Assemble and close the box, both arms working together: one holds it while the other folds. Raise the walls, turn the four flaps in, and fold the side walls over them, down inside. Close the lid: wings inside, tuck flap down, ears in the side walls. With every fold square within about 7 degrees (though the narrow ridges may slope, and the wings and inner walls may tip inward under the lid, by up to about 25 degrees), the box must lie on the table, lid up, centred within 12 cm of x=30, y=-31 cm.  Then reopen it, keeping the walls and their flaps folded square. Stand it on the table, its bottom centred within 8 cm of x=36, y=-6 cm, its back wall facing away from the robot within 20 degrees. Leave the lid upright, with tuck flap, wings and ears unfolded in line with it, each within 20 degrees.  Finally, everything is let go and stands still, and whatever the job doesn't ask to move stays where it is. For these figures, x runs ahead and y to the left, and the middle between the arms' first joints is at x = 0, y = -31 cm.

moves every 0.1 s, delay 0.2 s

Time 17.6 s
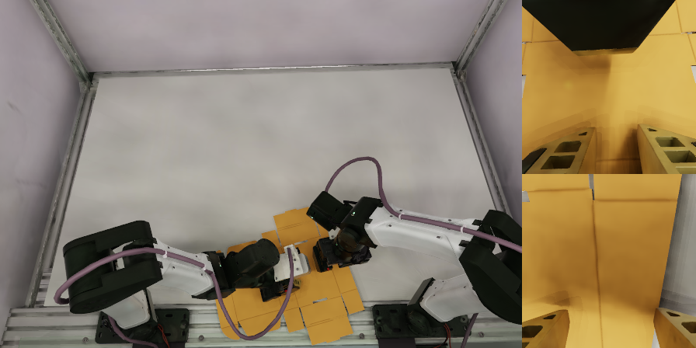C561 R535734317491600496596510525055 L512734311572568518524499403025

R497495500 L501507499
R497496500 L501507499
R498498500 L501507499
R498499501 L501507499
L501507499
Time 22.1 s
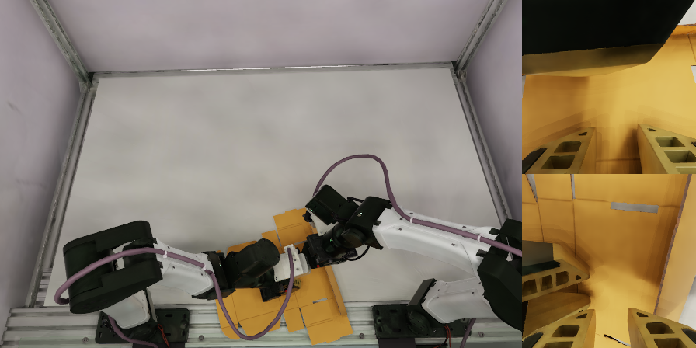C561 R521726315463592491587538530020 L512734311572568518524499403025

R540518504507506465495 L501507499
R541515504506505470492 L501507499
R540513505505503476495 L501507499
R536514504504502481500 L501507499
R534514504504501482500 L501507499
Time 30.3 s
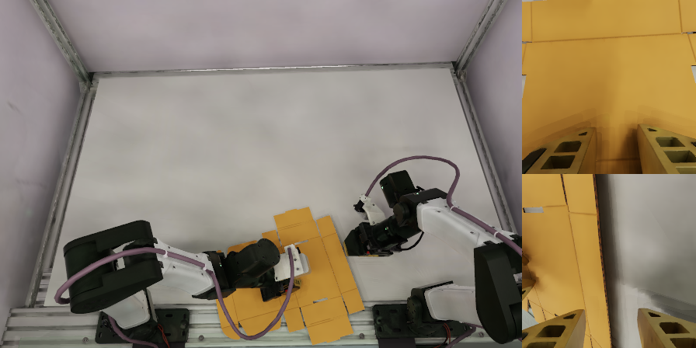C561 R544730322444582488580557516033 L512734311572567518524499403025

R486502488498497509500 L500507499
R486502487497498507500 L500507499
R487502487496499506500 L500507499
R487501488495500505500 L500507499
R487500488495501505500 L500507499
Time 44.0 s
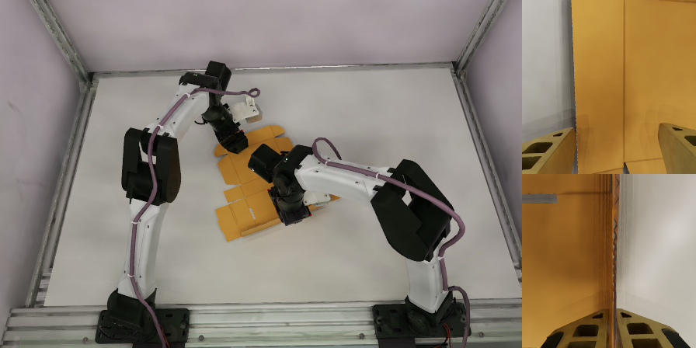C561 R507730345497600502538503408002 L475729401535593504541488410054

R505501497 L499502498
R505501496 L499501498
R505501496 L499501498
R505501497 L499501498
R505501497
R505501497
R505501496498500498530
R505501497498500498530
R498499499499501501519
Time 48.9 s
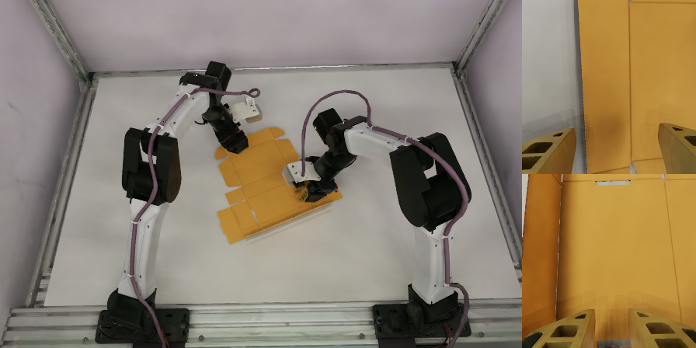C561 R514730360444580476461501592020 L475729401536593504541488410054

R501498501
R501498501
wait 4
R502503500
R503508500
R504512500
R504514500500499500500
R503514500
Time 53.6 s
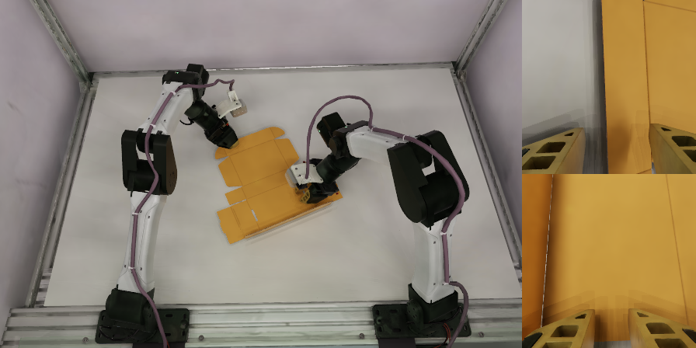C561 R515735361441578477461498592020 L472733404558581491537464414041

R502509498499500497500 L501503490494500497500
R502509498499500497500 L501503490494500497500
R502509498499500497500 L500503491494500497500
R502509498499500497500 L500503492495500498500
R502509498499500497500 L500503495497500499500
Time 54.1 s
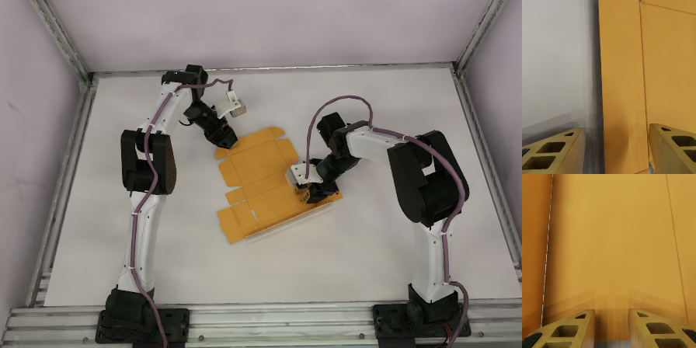C561 R515735361441578477461498592020 L472733403559580490537462415041

R502509498499500497500 L500504498
R502509498499500497500 L499503500
R502509498499500497500 L499504500
R502509498499500497500 L500504500
R502509498499500497500 L500504501
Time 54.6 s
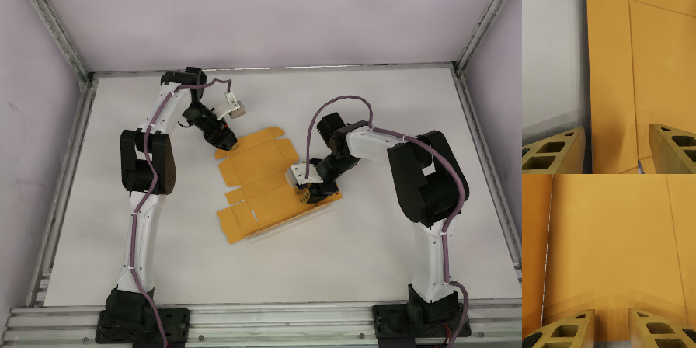C561 R515735361441578477461498592020 L472733402561578487536458417041

R502509498499500497500 L499504501
R502509498499500497500 L499504501
R502509498499500497500 L499503501
R502509498499500497500 L499504501
R502509498499500497500 L499504501
R502509498499500497500 L498502499
R502509498499500497500 L496501497
R502509498499500497500 L497501495
R502509498499500497500 L499501493
R502509498499500497500 L499501492
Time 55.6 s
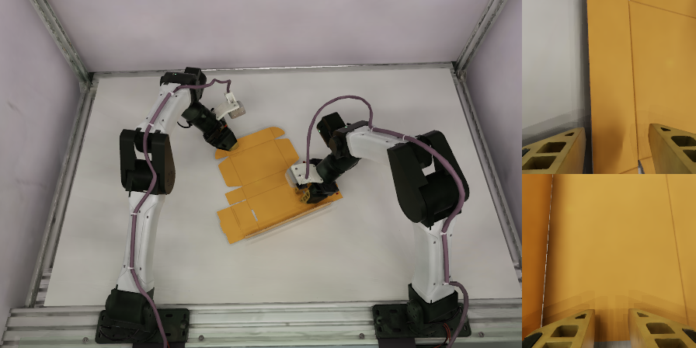C561 R515735361441577477461499592020 L472733402562578488536458416040

R502509498499500497500 L498501492
R502509498499500497500 L497499492498499502500
R502509498499500497500 L498497492497499502500
R502509498499500497500 L498495492497499502500
R502509498499500497500 L498494491496499502500
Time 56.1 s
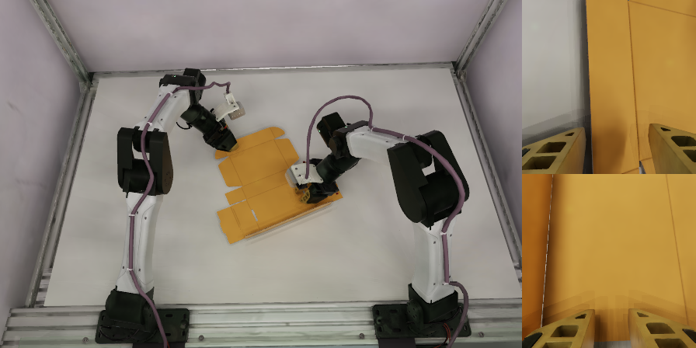C561 R515735361441577477461499592020 L472733402562578490536461415040

R502509498499500497500 L498492491496499502500
R502509498499500497500 L498490490496499502500
R502509498499500497500 L499489489496499502500
R502509498499500497500 L499488488496499502500
R502509498499500497500 L499488489496499502500
R502509498499500497500 L500488490497499502500
R502509498499500497500 L500488490497499502500
R502509498499500497500 L500488491497499502500
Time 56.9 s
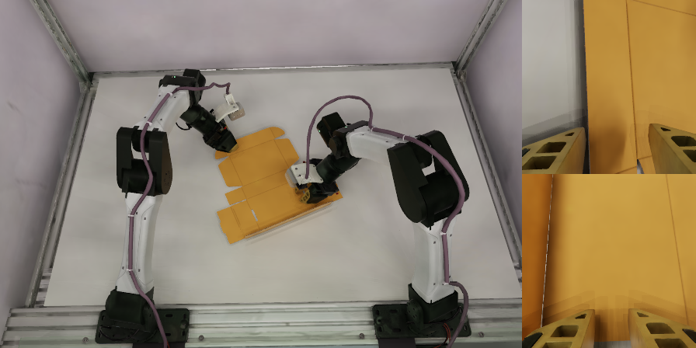C561 R515735361441577477461499592020 L472733401562578490536461415040

R502509498499500497500 L500488492497499502500
R502509498499500497500 L500488492497499502500
R502509498499500497500 L500488492497499502500
R502509498499500497500 L500489492497500502500
R503509499499500496500 L501489494
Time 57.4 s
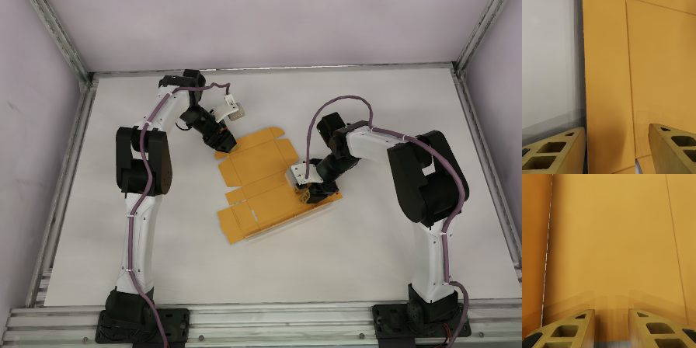C561 R515735361441577477461499592020 L471733400561578490537460416040

R503509499500500496500 L503489497
R503509499500500496500 L505489499
R504509500500500496500 L506489501502501497500
R504509500500500496500 L507489502502501496500
R504509500500500496500 L507490502502501496500
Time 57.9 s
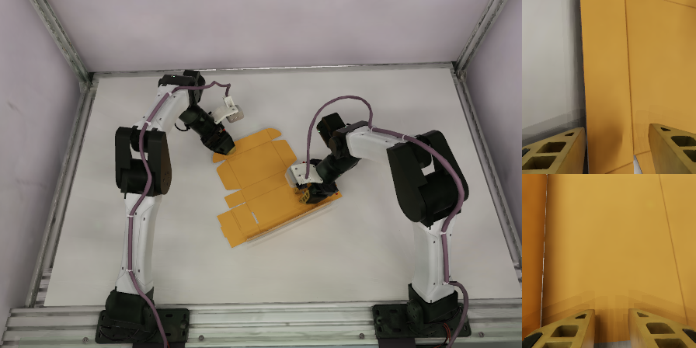C561 R515735361440577476461499592020 L470733398558580487539459418040

R504509500500500496500 L507491502502501496500
R504509500500500496500 L506493503502500496500
R504509500500500495500 L505495504503500497500
R504509500500500495500 L500497509505499498500
R504509500500500496500 L495498511505499499500
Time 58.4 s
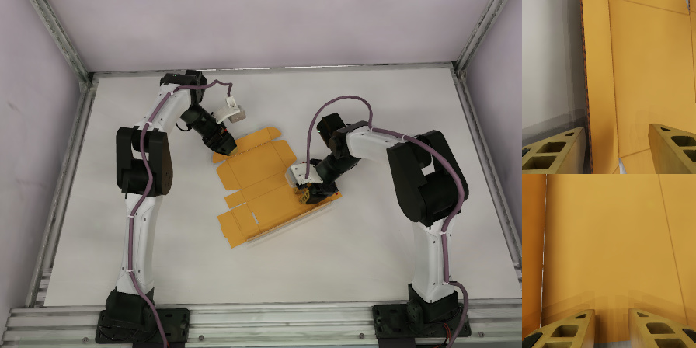C561 R515735361440576476461499592020 L472731396559579484537456418040

R504509500500500496500 L494501511505498500500
R504509500500500496500 L496503509504499500500
R504509500500500495500 L497504508503499500500
R504509500500500495500 L496503505
R504509500500500496500 L496503503
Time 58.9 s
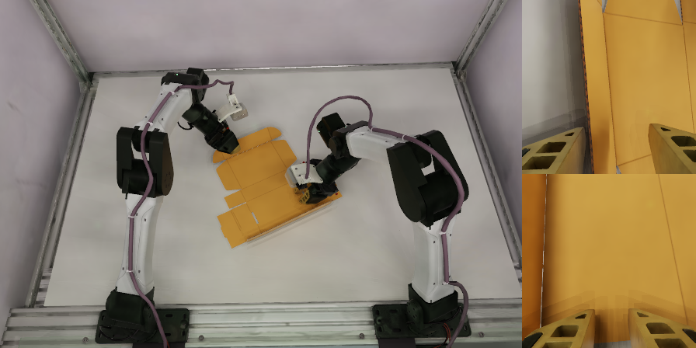C561 R515735361440576476461499592020 L473729397561578486536458417040

R504509500500500496500 L496503501
R504509500500500496500 L497503500
R504509500500500495500 L498503499
R504509500500500495500 L499503498
R504509500500500496500 L500503498
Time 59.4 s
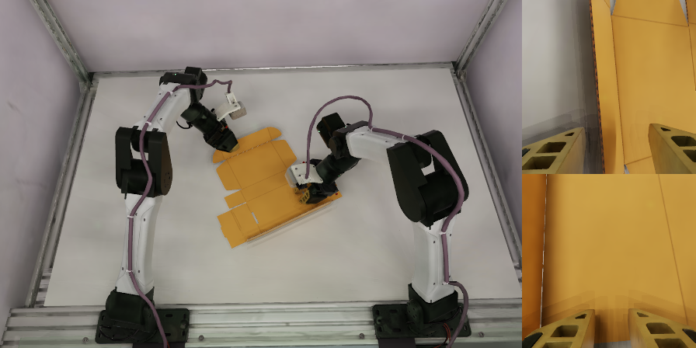C561 R515735361440576476461499592020 L473729399561578488536459416040

R504509500500500496500 L500503498
R504509500500500496500 L500502499
R504509500500500495500
R504509500500500495500
R504509500500500495500 L502501496500498501500
R504509500500500496500 L504501493500495501500
R504509500501500496500 L506499492504496504493
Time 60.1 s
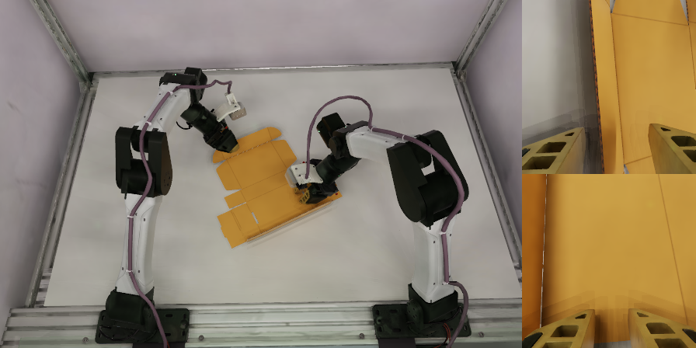C561 R515735361440576476461499592020 L472730398561578488537458417040

R504509500500500496500 L507492498510498507493
R504509500500500495500 L507490503516500511492
R504509500500500495500 L509493502518502513495
R504509500500500496500 L508496503520503517492
R504509500501500496500 L506497505521502519494
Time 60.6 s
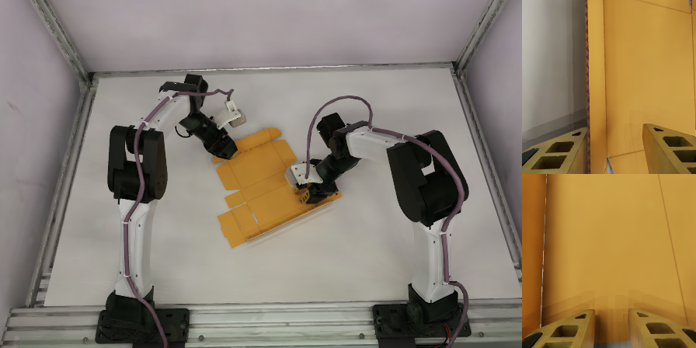C561 R515735361440576476461499592020 L472731393556582492542463417031

R504509500500500496500 L503497509522501521491
R504509500500500495500 L501496511522500521494
R504509500500500496500 L498495516518499516489
R504509500500500495500 L496494520513499510492
R504509500500500495500 L495495520509498506500
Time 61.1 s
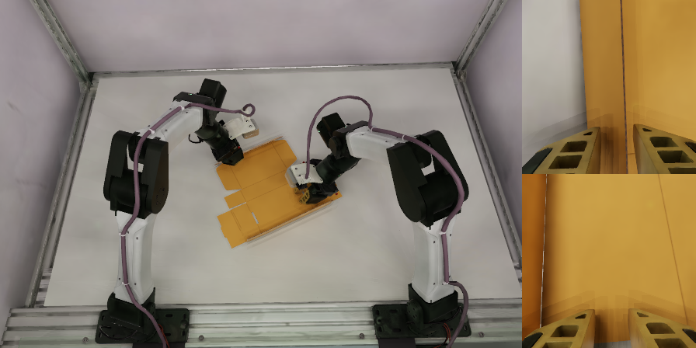C561 R515735361440576476461499592020 L475731390538592506544487411017

R504509500500500495500 L496496517507499505500
R504509500501500496500 L497496516507499505500
R504509500501500496500 L499496515507499504500
R504509500501500496500 L500496514506500503500
R504509500500500495500 L501495514506500502500
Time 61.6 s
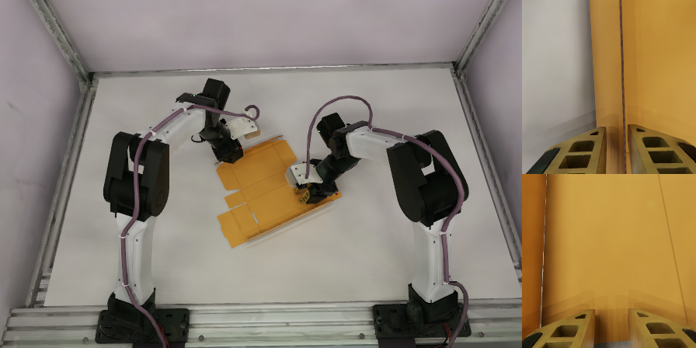C561 R515735361440576476461499592020 L474731391533594510544493411012

R504509499500500495500 L501496512505500502500
R504509500500500495500 L501499508503500501500
R504509500501500496500 L500502503
R504509500501500496500 L500503501
R504509500501500496500 L501504500
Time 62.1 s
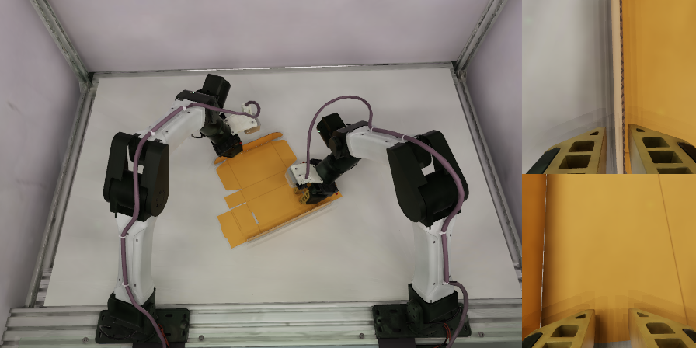C561 R515735361440576476461499592020 L473729395531594515545499411012

R504509499500500495500 L501504499
R504509499500500495500 L500504499
R504509500501500495500 L500505498
R504509500501500496500 L500505498
R504509500501500496500 L500504498
R504509500501500496500 L500504498
R504509499500500495500 L500504498
R504509499500500495500 L500503499
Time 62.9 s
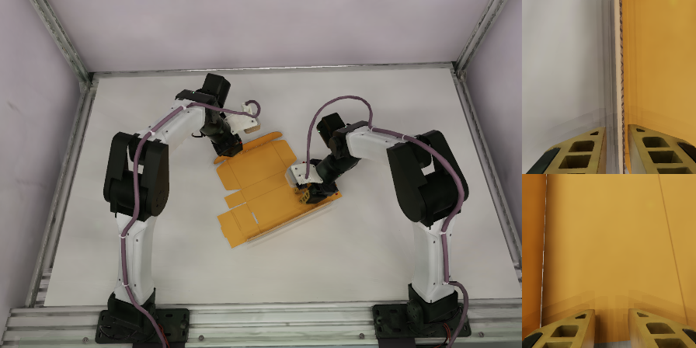C561 R515735361440576476461499592020 L473728395531594516545500411012

R504509500501500496500 L500502499
R504509500501500496500
R504509500501500495500
R504509500500500495500
R504509499500500495500 L501499499
R504509500501500496500 L501500498
R504509500501500496500 L501499498
R504509500501500495500 L501500498
R504509500500500495500 L501499498500500500489
R504509499500500495500 L501500498500500500489
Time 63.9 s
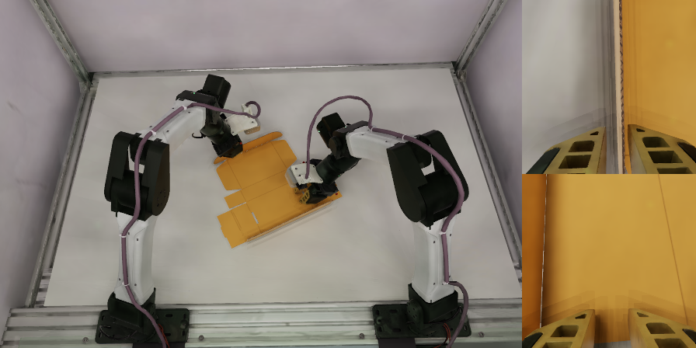C561 R515735361440576476461499592020 L473729395531594515545499411012

R504509500501500496500 L501500498
R504509500500500495500
R504509499500500495500
R504509500501500495500
R504509500501500495500 L500494498
R504509500500500495500 L500488498
R504509499500500495500 L501478496
R504509500500500496500 L502467494
R504509499500500495500 L504453491
R504509500501500495500 L506440486
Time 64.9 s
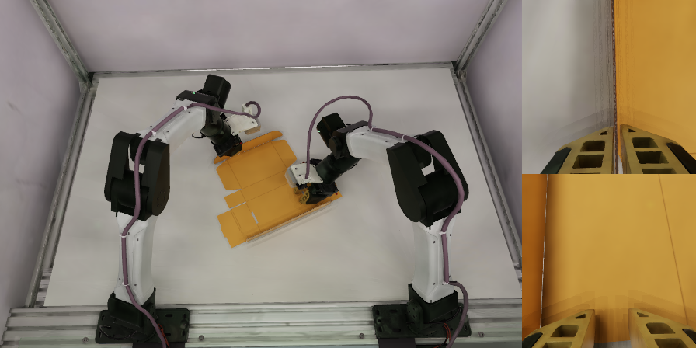C561 R515735361440576476461499592020 L473729395531594515545499411001

R504509500501500495500 L509434480
R504509500500500495500 L511434475
R504509499500500495500 L513440470
R504509499500500495500 L514446468
R504509500501500495500 L515450466
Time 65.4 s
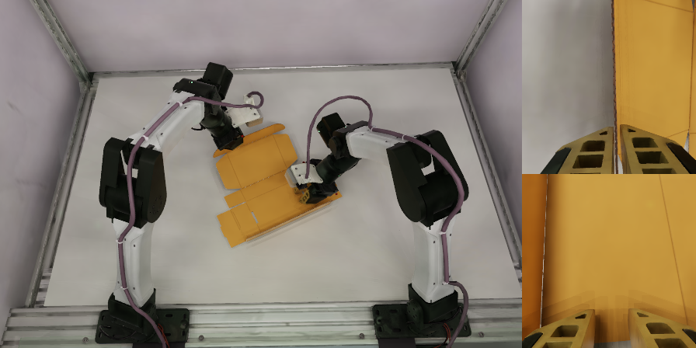C561 R515735361440576476461499592020 L475715391530594515545500411001

R504509499500500495500 L515453465
R504509499500500495500 L515456463
R504509499500500495500 L513460463
R504509499500500495500 L508469472
R504509499500500495500 L507474476
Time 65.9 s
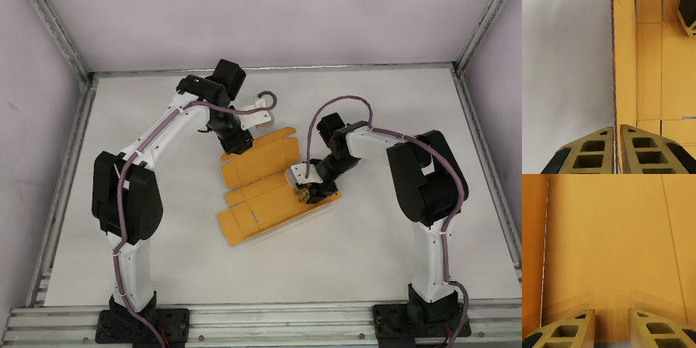C561 R514735361440576476461499592020 L482703379530594513544499410001

R505509499500500495500 L505477480502498499500
R505509499500500495500 L505478479502498499500
R505509499500500495500 L504478482503498499500
R505509499500500495500 L503479483503498499500
R505509499500500495500 L501480486503498499500
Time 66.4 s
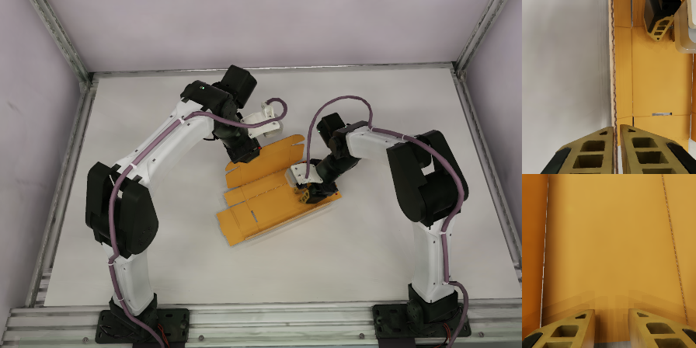C561 R514735361440576476461499592020 L486699371530595512543498410001

R505509499500500495500 L501481488503498499500
R505509499500500495500 L500481489503498499500
R505509499500500495500 L500481489503498499500
R505509499500500495500 L500481488503498499500
R505509499501500495500 L500481489503498499500
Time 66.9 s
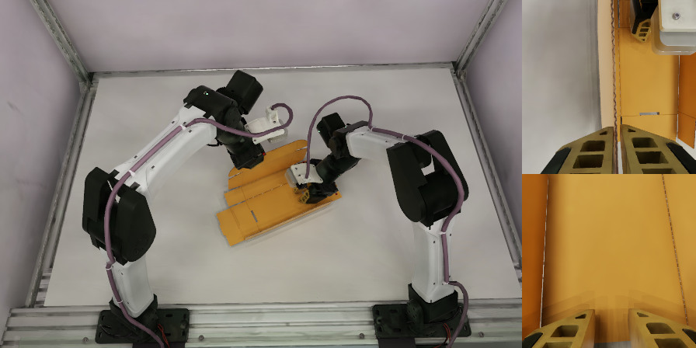C561 R514734361440576476461499592020 L488698367530595512543498410001

R505509499501500495500 L499482492503498499500
R505509499500500495500 L497483494503498499500
R505509499500500495500 L497483496503498498500
R505509499500500495500 L497483496503498498500
R505509499501500495500 L496483496503498498500
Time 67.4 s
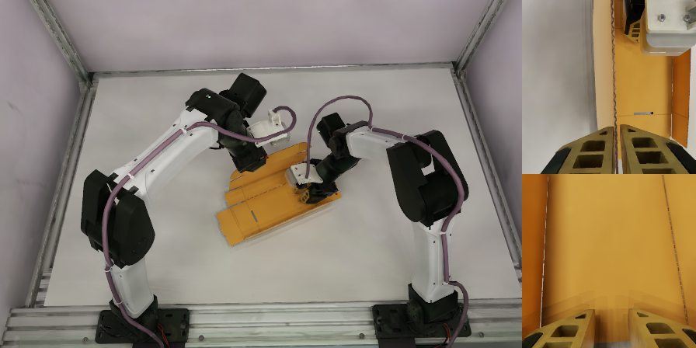C561 R514734361440576476461499592020 L489697365530595512543498410001

R505509499501500495500 L497483496503498498500
R505509499500500495500 L497485497503498499500
R505509499500500495500 L498490498
R504508499500500495500 L499495499
R504508499500500495500 L499497500
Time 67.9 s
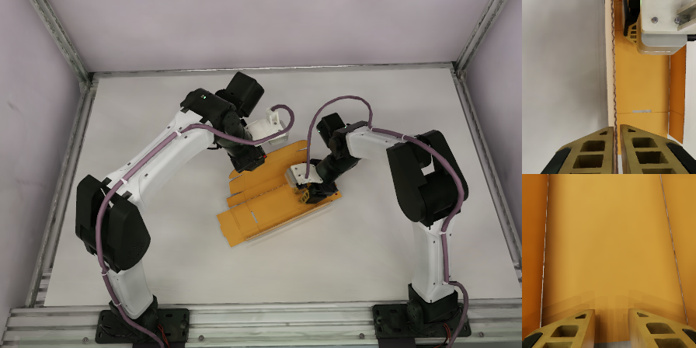C561 R514735361440576476461499592020 L489694364530594514544499410001

R504508499500500495500 L499497501
R505508500500500495500 L499497501
R505508500500500495500 L499497501
R505508500500500495500 L499497501
R505508500500500495500 L499497501
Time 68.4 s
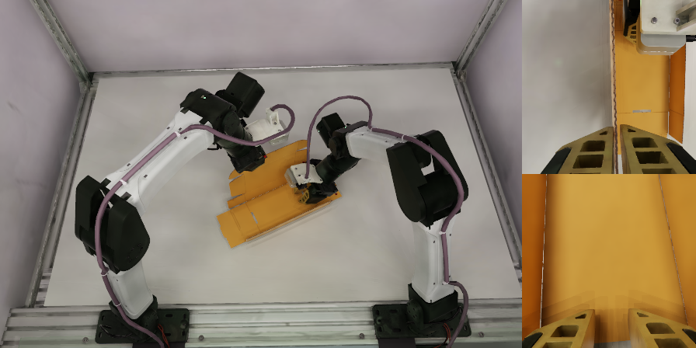C561 R514735360440576476461499592020 L489694364530594515545500411001

R505508500500500495500 L500497501
R505508500501500495500 L500497501
R505508500501500495500 L500497500
R505508500500500495500 L500497500
R513497503501500495500 L500499500
R522485507501500495500 L500501501
R520475501503498489500
R517465495505498483500 L500502501
R511458489507497478506 L501505501
R506448485509496477506 L501507501
R504451480507497485508 L501508501
R509458476505500492505 L501509501
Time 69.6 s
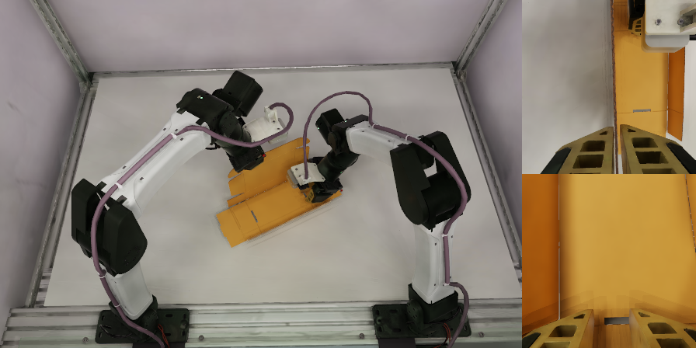C561 R518732360454585477458502591024 L488692364531594517546501411001

R515468471502502497507 L501509501
R517476467500503498505 L501509501
R509485476501503500496 L501508501
R502490488502503502495 L502507501
R496492498504502503500 L502507501
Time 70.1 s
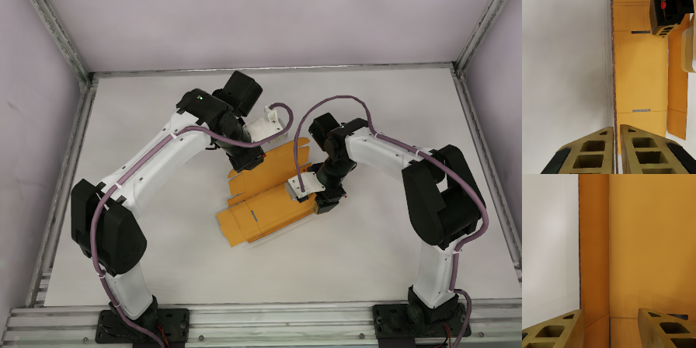C561 R522727351465591478455504589033 L488692364531594517546501411001

R492492504505501504494 L501506501
R492492505505501504494 L501506501
R492493503504501504500 L501506500
R493495502503501503500 L501504500
R493497501502501503500 L500502499
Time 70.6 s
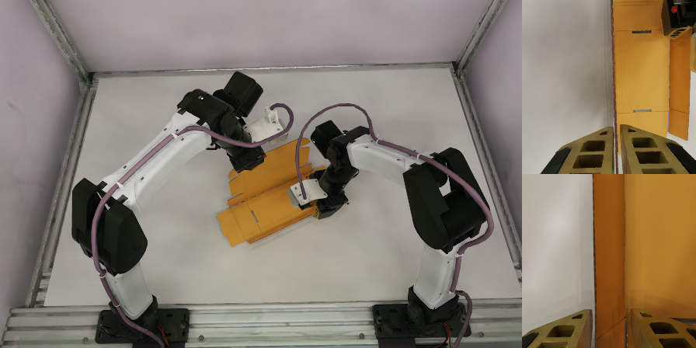C561 R522730349465591479456504589024 L488693364531594517545501411001

R493496502502501503500
R494495502502501503489
R494493504501501502489
R494491503501501502494
R494490503501501502500
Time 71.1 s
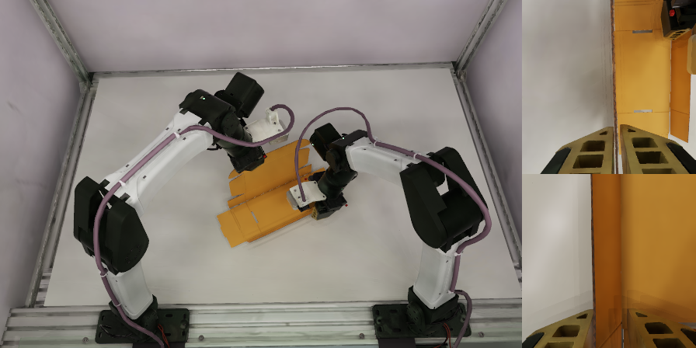C561 R522732349465591479455503589019 L488694364530594516545501411001

R493487504502501503487
R493486504503501503487
R494486503502501503500
R494486503502501503500
R494486503502501503500
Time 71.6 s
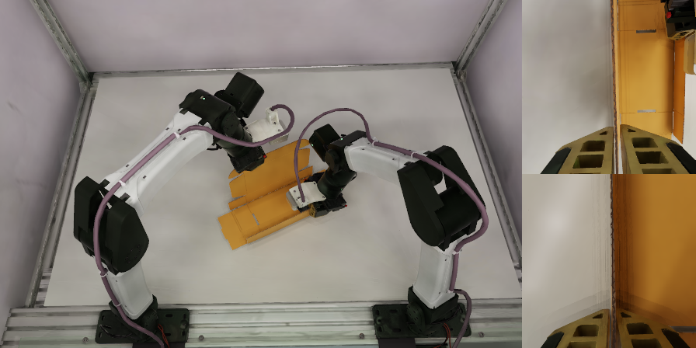C561 R522733349465591479455504589001 L488694364530594516545501411001

R494486503502501503500
R495487503502501503500
R495488502502501503500
R497490500
R497493499
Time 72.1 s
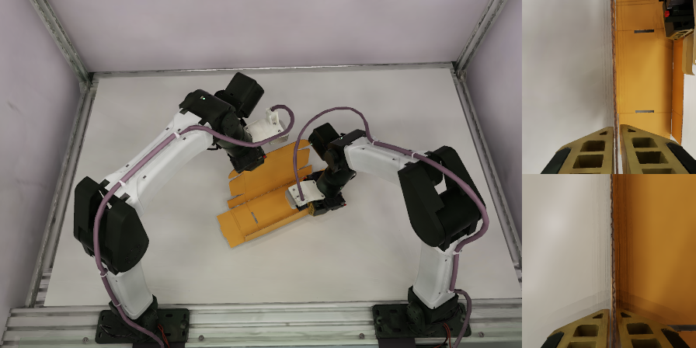C561 R521732350464591480456502590001 L488694364530594516544501410001

R498497499
R499500498
hold
hold
R500502499 L501501501
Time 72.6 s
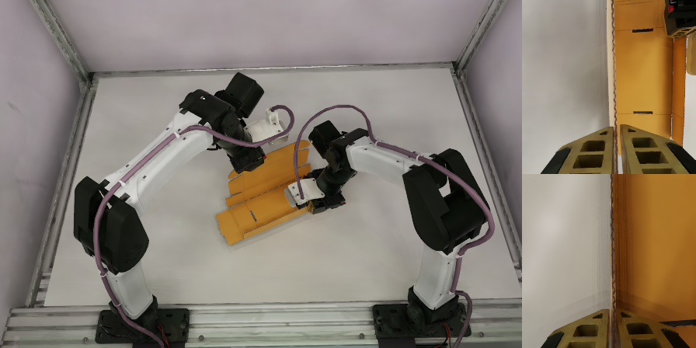C561 R520730350463591482457500590001 L488694364530594516544501410001

R500504498 L501503501
R499504500492500497500 L501503501
R499504502484500493500 L501503501
R499506503478500490500 L501502501
R504513496472500487500 L502500502
R511516486476500488500 L503498504
R514514482482499490500 L503497505502500498500
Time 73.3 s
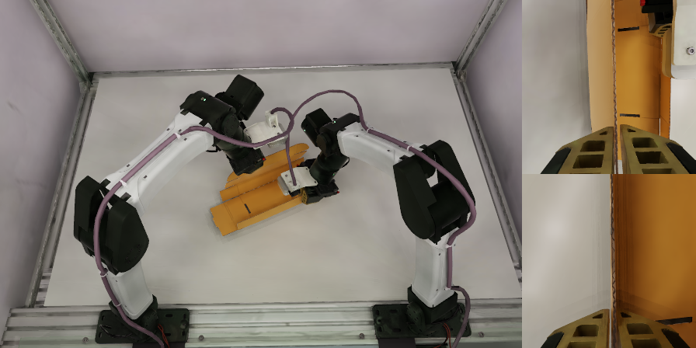C561 R517727355464590478457505590001 L488695363529595514545499410001

R515511479493499495500 L504497505502500498500
R514511483503499500500 L504497505502500498500
R514511485510500503500 L504497505503500498500
R509505492517500507500 L503497504
R501502505517500507500 L506498494
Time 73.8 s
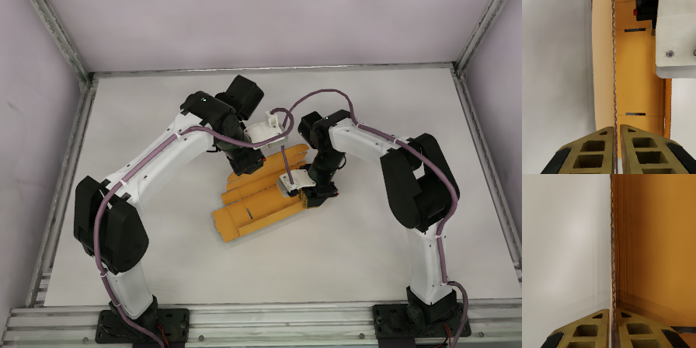C561 R518730352470589465458521588001 L488695363529595513544499410001

R497504510512500506500 L509499486
R496507510507500503500 L510499481
R499509506504499501500 L510496480
R502510503 L508493484503499499500
R503510502 L506492488504498499500
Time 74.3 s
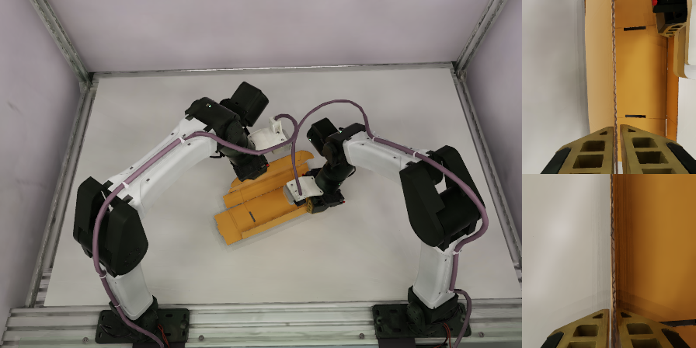C561 R520728349463590477458506590001 L490697359530595512544498410001

R503509501 L505492491504498499500
R503507501 L504493493505499499500
R503505501 L504492494505499499500
R503504501 L504492494505499499500
R503504501 L504492494505499500500
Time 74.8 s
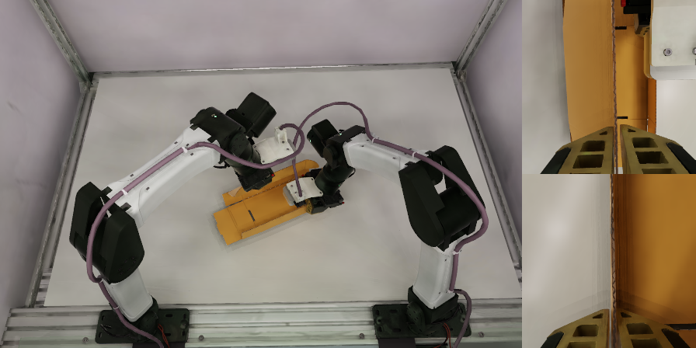C561 R519730350463590478457505590001 L493698354530595511544496410001

R503503500 L503492496505499500500
R502503500 L502492499505500500500
R502503499 L500493500505500500500
R502503499 L500493500505500500500
R502503499 L500493500505500500500
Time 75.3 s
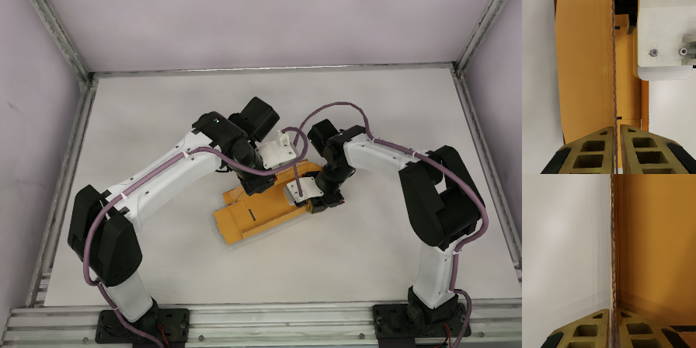C561 R520730350463590479456504590001 L494698352530595511545497411001

R501503499 L500492500505500500500
R501503499 L500493500504500500500
R500502498 L499495501
L499498501
R498499498
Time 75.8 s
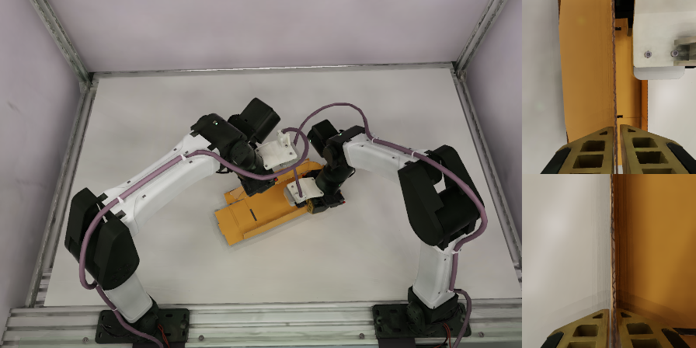C561 R521731350465591479457504590001 L494696352530594515545499411001

R498499498
R498499498
R498499499
R498499498
R498499499
R498499499 L496499506
R498500499 L493497513499501500500
R498501499 L491496519
R499502499 L490494522498502501500
L494498518497503501500
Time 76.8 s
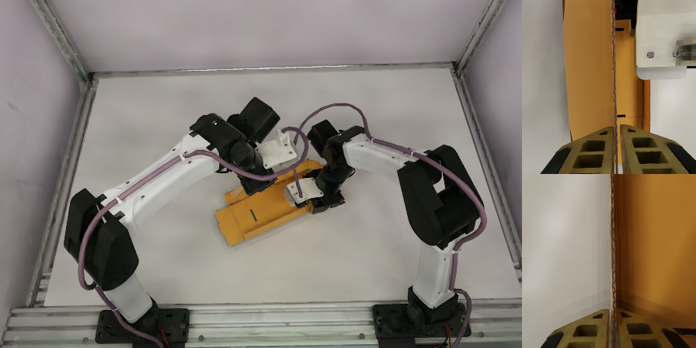C561 R520731350465591479456504590001 L493696353530594516545501411001

L496503514496503501500
R500502500 L498506511495503501500
R500502500 L498506511495503501500
R500502501 L499506508495503500500
R500502502 L500507507495502500500
